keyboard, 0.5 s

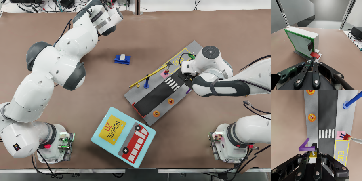R 331 929 400, 7 100 5, -64 0 77, 24. L -376 901 672, -82 56 -13, -16 0 99, 0. Camera 1045, -1 94 34, 100 1 0

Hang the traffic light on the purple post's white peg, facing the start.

R> f1 s1 x24
